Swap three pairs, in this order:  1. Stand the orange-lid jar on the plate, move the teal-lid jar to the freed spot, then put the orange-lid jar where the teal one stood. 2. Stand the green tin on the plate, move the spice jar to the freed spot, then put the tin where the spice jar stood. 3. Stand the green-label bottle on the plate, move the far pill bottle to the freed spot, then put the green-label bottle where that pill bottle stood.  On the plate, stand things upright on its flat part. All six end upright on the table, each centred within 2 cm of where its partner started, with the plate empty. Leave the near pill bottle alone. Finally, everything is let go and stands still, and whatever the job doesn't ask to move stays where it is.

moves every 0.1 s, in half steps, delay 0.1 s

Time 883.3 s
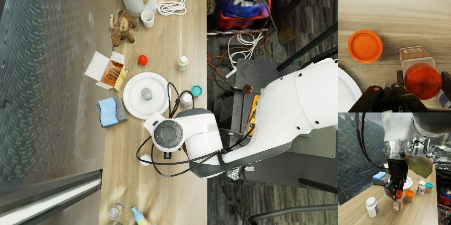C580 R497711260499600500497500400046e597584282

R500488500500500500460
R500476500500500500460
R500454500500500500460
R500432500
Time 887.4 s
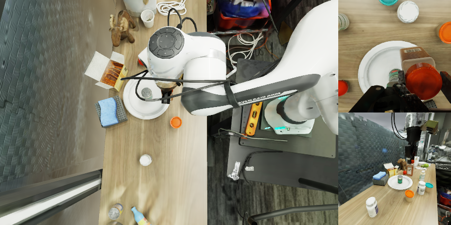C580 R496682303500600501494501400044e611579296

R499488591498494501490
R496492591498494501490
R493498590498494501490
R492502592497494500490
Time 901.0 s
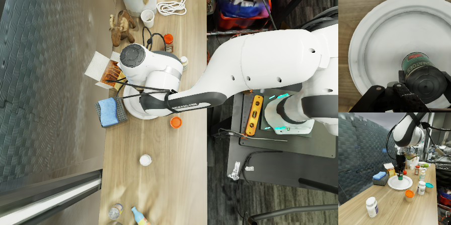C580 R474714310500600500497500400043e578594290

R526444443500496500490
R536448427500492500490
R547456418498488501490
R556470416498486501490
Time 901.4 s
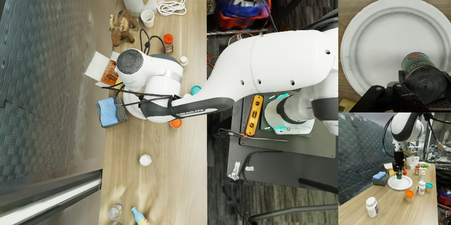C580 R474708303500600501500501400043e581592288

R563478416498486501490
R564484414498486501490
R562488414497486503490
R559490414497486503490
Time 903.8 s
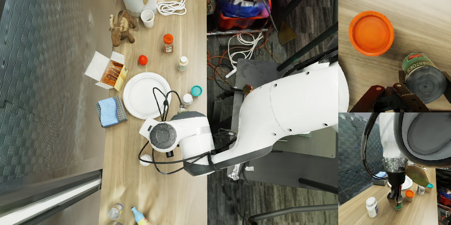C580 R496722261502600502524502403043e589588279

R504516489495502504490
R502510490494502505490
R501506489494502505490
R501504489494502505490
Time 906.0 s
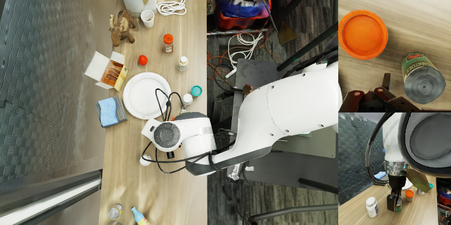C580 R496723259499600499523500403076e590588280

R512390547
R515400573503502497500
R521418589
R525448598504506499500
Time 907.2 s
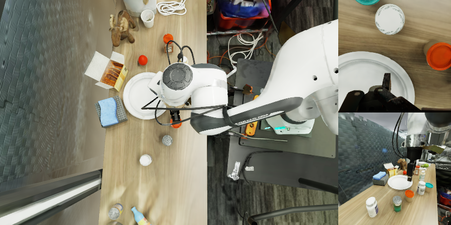C580 R502703292499600498513498401076e607580293

R524486596503508497500
R522486598503508497500
R522486598505508496500
R522488598505508496500
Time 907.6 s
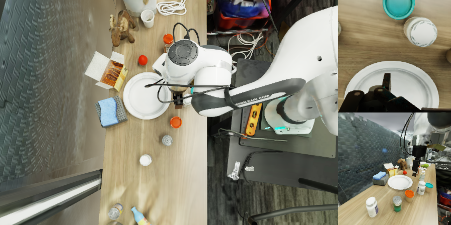C580 R505702306498600498508498400076e610579296

R522488598505508496500
R522492598503508497500
R521492599503508497500
R521496599505508496500
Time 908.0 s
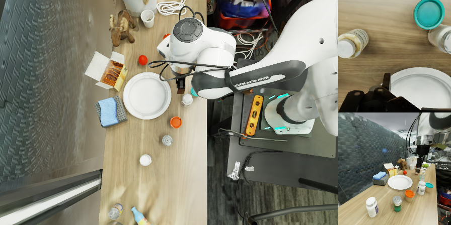C580 R508701320498600498503498400076e612579299

R518496596505508496500
R513496570505506496500
R509500565505504496500
R505504560
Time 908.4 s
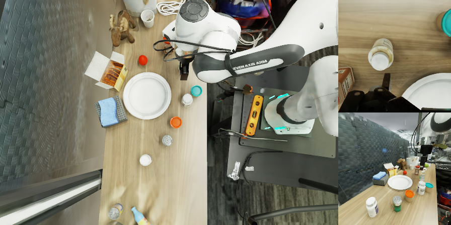C580 R511701332498600498499498400076e612579301

R504506559
R500506554
R497514547
R493518539
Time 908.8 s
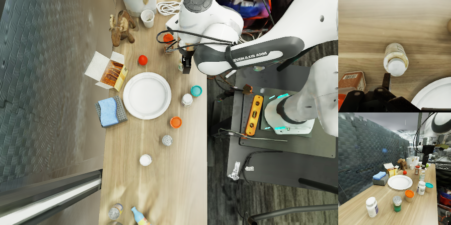C580 R514701338498600498498498400076e613579301

R489522534505502496500
R485522533
R484522534
R481520534
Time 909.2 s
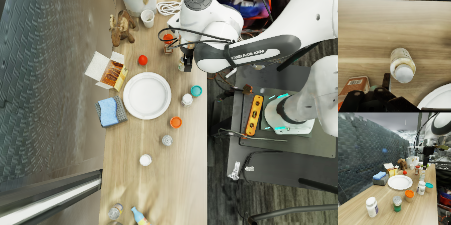C580 R515703341500600498498498400076e611579302

R481520534
R479516528
R479512525
R476508522
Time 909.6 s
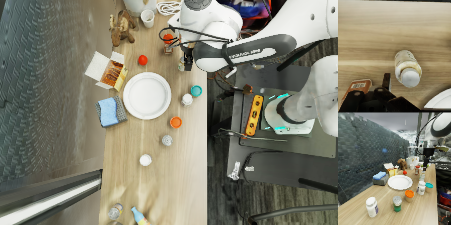C580 R516705343500600498498499400076e610580302

R477506519
R477504519
R477504519
R480506516
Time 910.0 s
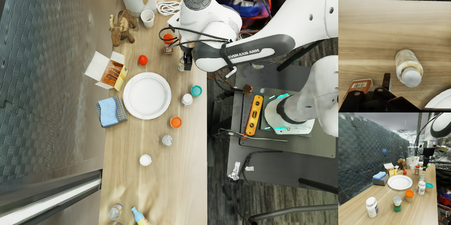C580 R516705343500600499498499400076e609580302

R484506513
R491504508
R496502501
hold
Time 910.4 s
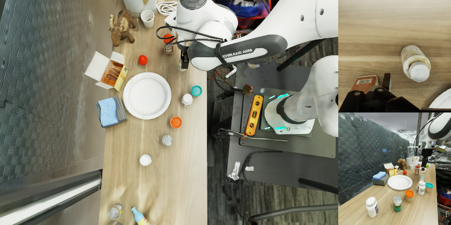C580 R513706346500600500497500400076e606581302

R502496496
R502496496
R502496496
R502496496
R503496497
R503496497
R503496497
R503496497
R503516495
R503536495
R505554496
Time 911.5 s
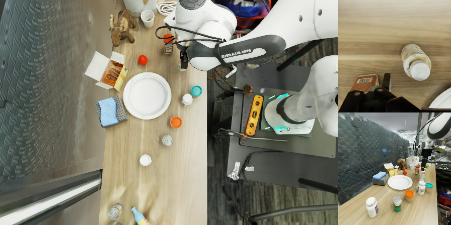C580 R512706345500600500497500400076e605581302

R504570499
R503580500
R501582502
R500564503
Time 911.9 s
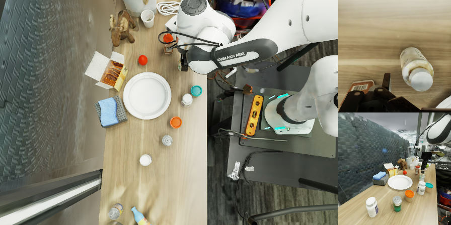C580 R513714345499600499497499400076e602582301

R498544501
R498526501
R498516501
R497512500
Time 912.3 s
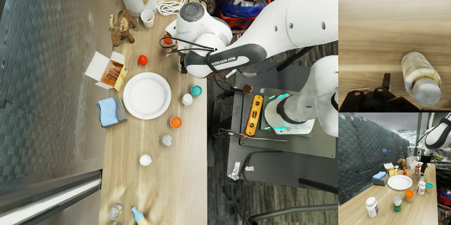C580 R513719345500600500497500400076e597583301

R500512500
R501510502
R503508503500500500460
R501504502500500500460
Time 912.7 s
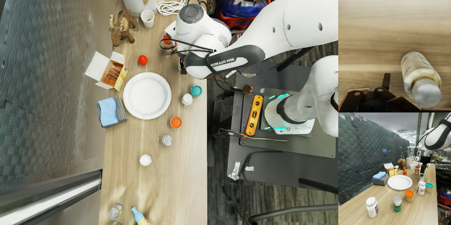C580 R513720345500600500497500400076e597584301

R501500502500500500460
R500498500500500500460
R499498498500500500460
R499498498500500500460
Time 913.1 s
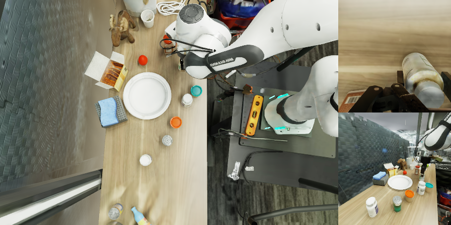C580 R513721345500600500497500400045e596584301

R499486498500500500460
R500474500500500500460
R500452500500500500460
R500430500
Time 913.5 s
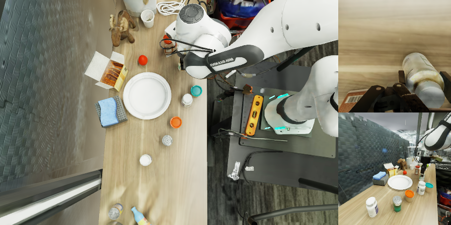C580 R513720345500600500497500400044e596584301

R504436499
R509448498
R514466499
R517478502501502494490
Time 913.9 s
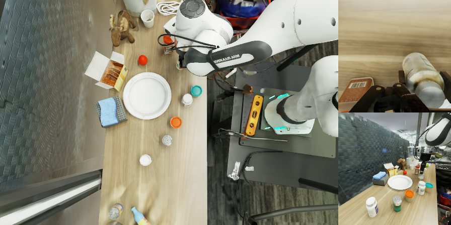C580 R511714345497600500499500400044e600582301

R517484502501504494490
R517484502501504494490
R513484503
R508486501
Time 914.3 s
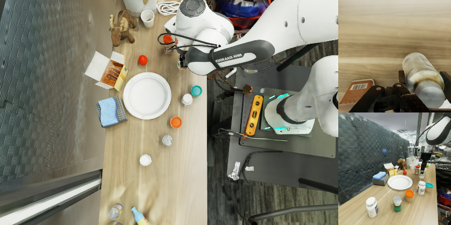C580 R512713345499600500498500400044e601582301

R504492499
R500498497
R499502496
R497504497
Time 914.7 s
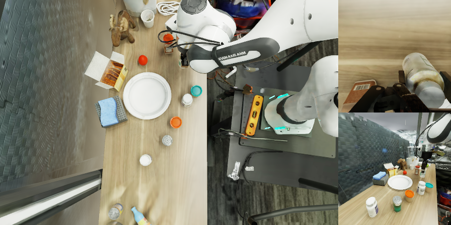C580 R513711345499600500497500400044e603581302

R499504498
R500504500
R501504502
R501504502
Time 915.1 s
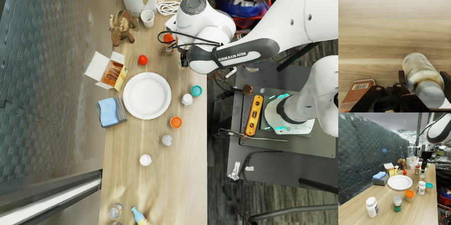C580 R513711345500600500497500400044e603581301

R500504500
R500504500
R500504500
R481502487
R466498474
R445496457
R429494447
R419492442
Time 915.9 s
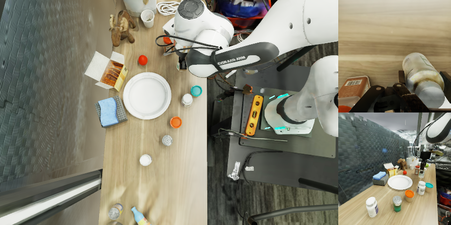C580 R510711341499600500497500400044e602582301

R417494441
R415494443
R414496441
R414496441
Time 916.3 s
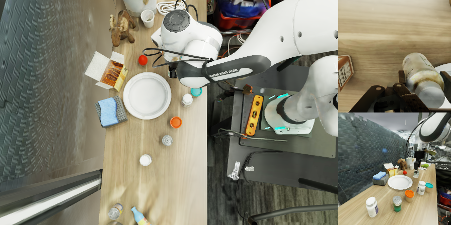C580 R500709332499600501498501400044e598583298

R412498440
R411500438
R411504438
R413510437
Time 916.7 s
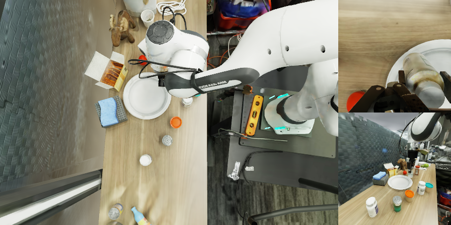C580 R490708323499600502498502400044e592585295

R413516437
R434518453
R439528459
R447534466
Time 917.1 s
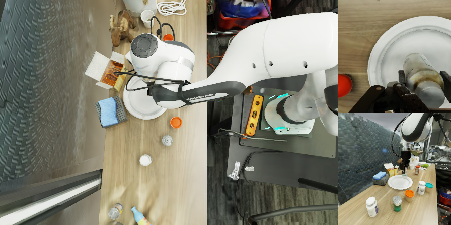C580 R481709316499600502498502400044e585589292

R451536468
R459530472
R467530478
R473530483
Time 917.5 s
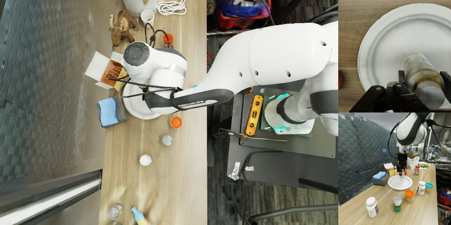C580 R476713312500600502498502400044e581592291

R477530485
R479530486
R477528488
R476528489495502504490
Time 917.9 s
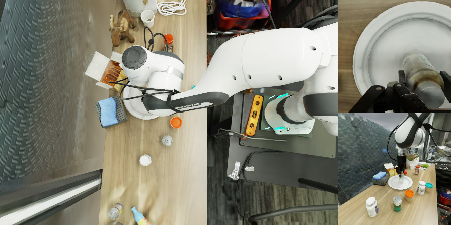C580 R476716312501600502498502400044e578594290

R476528489495502504490
R474524490495502504490
R476518489494502505490
R474514490494502505490
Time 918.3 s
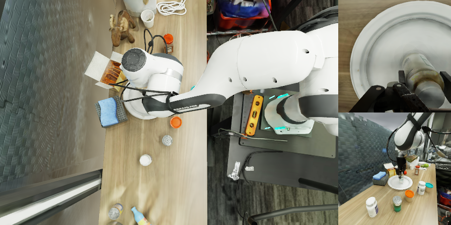C580 R476719311502600502498502400044e577595290

R475510492495502507490
R477510490495502507490
R478510492494502505490
R482510494495500504490
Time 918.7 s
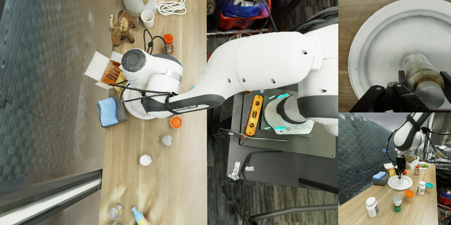C580 R475719311501600502497502400044e576595290

R486508499497500503530
R491504502498498501530
R497500500498498501530
R500500500500498500523
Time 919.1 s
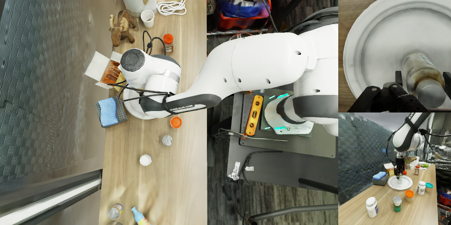C580 R473720310500600500496500400055e575596290

R504500499500498500515
R504500499500498500507
R504500499
R504500499
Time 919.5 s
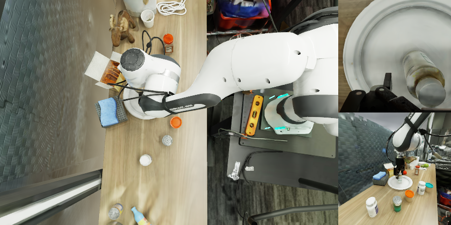C580 R472720310499600500497500400074e575596290

R504500499
R504500499
R504500499
R504500499
R504500499
R504500499
R504500499
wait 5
R503470500
R503444500
R503408487
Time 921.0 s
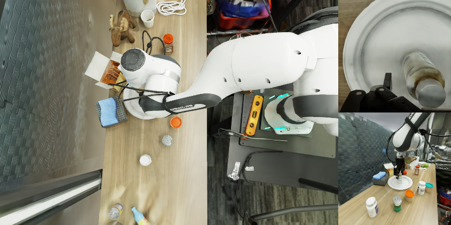C580 R472720310499600500497500400074e576596290

R508380475
R513390453
R514412437503502495500
R514448425505504493500
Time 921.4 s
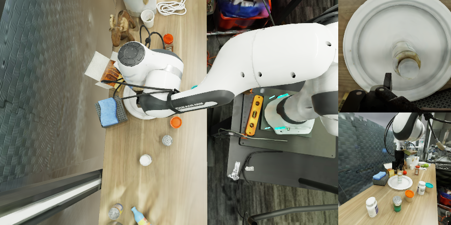C580 R472705305496600498499498400074e582591290

R513476417507504492500
R512494416507504492500
R513498417507504492500
R513498420507504492500
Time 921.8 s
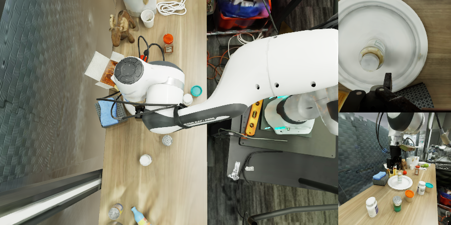C580 R472701291497600497499497400074e585589287

R512498423507504492500
R511496422508504494500
R508496421506504495500
R508496421506504495500
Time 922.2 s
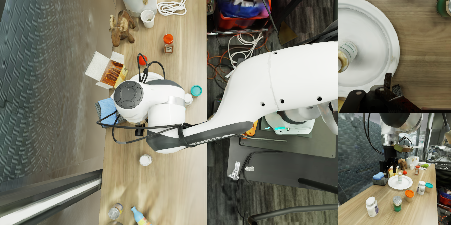C580 R473701276497600497499497400074e585589284

R505496421506504495500
R501498422506504495500
R498500422509504495500
R495504421509504495500
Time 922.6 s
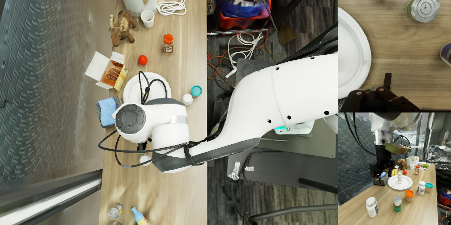C580 R475701262498600496500496400074e586589281

R494510423509506495500
R490512449509506495500
R486518457509506495500
R487520464509504495500
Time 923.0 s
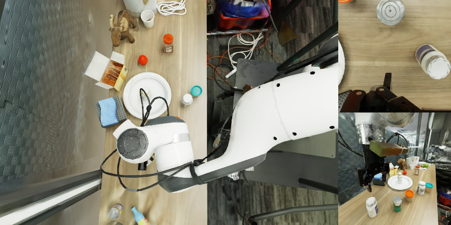C580 R476701249497600496499496400074e586590278

R485522466509504495500
R485520471509504495500
R485522479509504495500
R484524487509504495500
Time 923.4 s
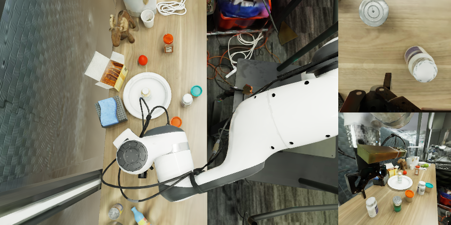C580 R476703244498600496499496400074e584592276

R485526491509504495500
R484524493509504498500
R484524493509504498500
R484522493507504499500
